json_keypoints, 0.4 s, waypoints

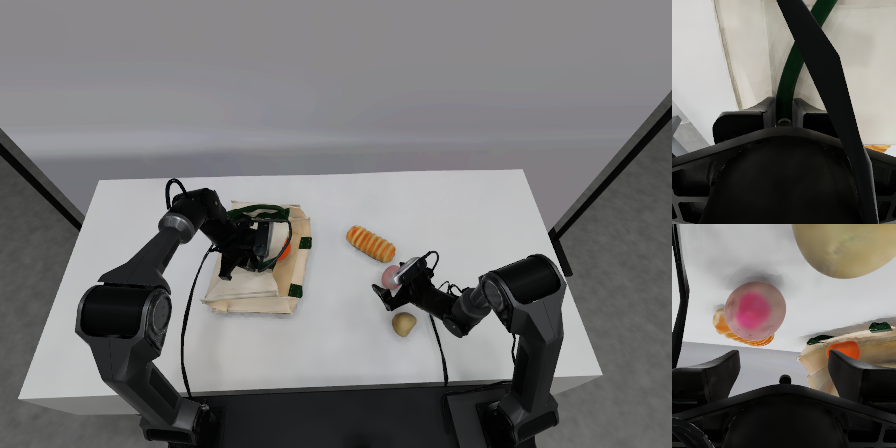R 332 -112 94, 65 53 -54, -62 78 2, 88. L 328 217 188, -3 -25 -97, 97 -25 4, 15. Camera -85 32 987, 54 -1 -84, -2 -100 0
{"right": {"points": [254.3, -175.6, 159.1, 365.8, -154.0, 92.6, 298.3, -69.5, 94.8]}, "left": {"points": [331.2, 246.8, 304.5, 344.6, 212.4, 189.0, 310.7, 221.1, 187.8]}}

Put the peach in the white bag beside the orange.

{"right": {"points": [231.9, -211.3, 162.0, 343.6, -203.8, 93.0, 286.3, -113.0, 93.7]}, "left": {"points": [331.2, 246.8, 304.5, 337.3, 214.2, 188.7, 317.9, 219.2, 188.0]}}
